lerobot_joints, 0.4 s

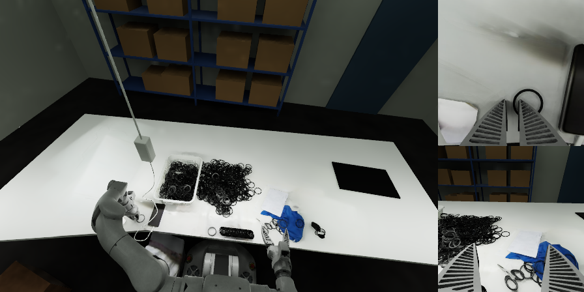R joints -143 4 8 -165 4 -24 6, 355 -262 228, 93 -1 -37, -1 -100 1, 119. L joints -32 62 151 -56 -105 52 -19, 402 602 15, 0 0 -100, 14 -99 0, 20. Camera -51 35 1280, 68 5 -73, 10 -99 3
{"right_j1.pos": -143.3, "right_j2.pos": 4.1, "right_j3.pos": 8.3, "right_j4.pos": -165.4, "right_j5.pos": 4.4, "right_j6.pos": -23.8, "right_j7.pos": 5.6, "right_grip.pos": 99, "left_j1.pos": -32.4, "left_j2.pos": 62.2, "left_j3.pos": 151.0, "left_j4.pos": -56.5, "left_j5.pos": -105.1, "left_j6.pos": 52.1, "left_j7.pos": -18.5, "left_grip.pos": 17}

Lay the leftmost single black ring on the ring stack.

{"right_j1.pos": -143.3, "right_j2.pos": 4.1, "right_j3.pos": 8.3, "right_j4.pos": -165.4, "right_j5.pos": 4.4, "right_j6.pos": -23.8, "right_j7.pos": 5.6, "right_grip.pos": 99, "left_j1.pos": -32.3, "left_j2.pos": 62.1, "left_j3.pos": 151.0, "left_j4.pos": -56.4, "left_j5.pos": -105.2, "left_j6.pos": 52.0, "left_j7.pos": -18.7, "left_grip.pos": 12}
